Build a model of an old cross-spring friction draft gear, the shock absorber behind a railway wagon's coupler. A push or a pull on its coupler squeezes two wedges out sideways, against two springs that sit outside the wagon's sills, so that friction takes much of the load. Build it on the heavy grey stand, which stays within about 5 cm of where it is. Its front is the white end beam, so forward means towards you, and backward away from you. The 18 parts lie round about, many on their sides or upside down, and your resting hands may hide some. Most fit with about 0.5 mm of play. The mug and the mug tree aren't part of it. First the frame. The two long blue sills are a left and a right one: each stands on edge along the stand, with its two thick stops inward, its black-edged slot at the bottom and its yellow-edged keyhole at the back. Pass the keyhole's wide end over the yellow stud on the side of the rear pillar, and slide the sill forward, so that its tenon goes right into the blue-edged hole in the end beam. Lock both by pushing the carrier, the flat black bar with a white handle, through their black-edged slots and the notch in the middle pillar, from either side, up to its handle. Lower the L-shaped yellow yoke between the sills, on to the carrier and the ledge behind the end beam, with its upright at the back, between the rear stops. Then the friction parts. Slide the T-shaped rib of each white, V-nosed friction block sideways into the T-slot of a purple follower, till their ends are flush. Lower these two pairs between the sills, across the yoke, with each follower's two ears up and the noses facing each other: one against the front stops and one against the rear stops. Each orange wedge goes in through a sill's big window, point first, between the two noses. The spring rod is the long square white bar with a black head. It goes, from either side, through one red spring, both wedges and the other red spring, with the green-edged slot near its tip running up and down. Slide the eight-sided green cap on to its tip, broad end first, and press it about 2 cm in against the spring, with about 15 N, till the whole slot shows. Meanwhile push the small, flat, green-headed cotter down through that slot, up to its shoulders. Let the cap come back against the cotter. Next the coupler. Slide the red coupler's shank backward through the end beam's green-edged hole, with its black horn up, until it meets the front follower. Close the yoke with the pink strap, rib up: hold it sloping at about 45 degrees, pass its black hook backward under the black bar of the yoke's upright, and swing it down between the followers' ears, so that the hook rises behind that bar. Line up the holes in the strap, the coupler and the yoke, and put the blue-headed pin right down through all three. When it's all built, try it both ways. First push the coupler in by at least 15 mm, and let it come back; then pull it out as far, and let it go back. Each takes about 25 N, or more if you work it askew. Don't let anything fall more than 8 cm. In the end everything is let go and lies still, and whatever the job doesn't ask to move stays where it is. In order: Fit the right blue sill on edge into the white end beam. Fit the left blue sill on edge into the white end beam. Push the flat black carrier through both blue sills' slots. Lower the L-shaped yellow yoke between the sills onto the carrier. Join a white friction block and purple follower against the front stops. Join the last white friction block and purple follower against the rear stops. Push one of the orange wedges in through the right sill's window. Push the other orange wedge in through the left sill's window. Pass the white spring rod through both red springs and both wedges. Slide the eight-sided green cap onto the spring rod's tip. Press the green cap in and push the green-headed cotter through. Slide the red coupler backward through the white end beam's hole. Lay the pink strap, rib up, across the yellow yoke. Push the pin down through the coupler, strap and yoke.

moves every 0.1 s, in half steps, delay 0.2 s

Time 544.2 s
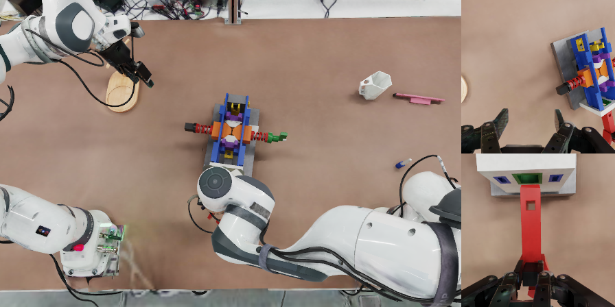C570 R489728288498600501599502487021e589606250 L427693384533594488582465454067e374588286

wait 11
R500498504
R500498506
R500498511
R499498515501498498490
R501500515
R501500515
R501502515
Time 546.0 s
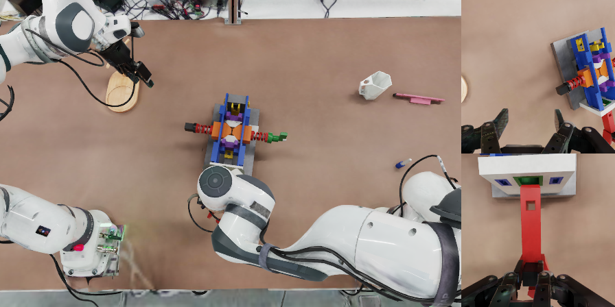C570 R489727289498600501599502487021e589606250 L427693384533594488582465454067e374588286

R501502515
R501502515
R501502515
R501500513
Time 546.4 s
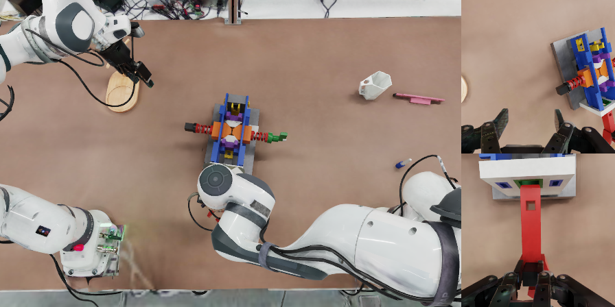C570 R489727290498600501599502486021e589606251 L427693384533594488582465454067e374588286

R502498511
R502498507
R502498505
R502502505
